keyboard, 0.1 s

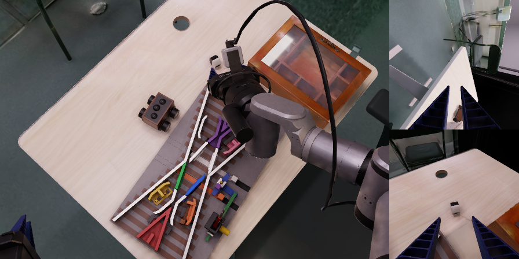R 74 946 506, -25 54 81, 95 0 30, 56. L -365 909 111, -27 57 78, -19 -82 54, 20. Camera 1024, 0 94 34, 100 0 0

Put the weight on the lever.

R> d1 f4 w1
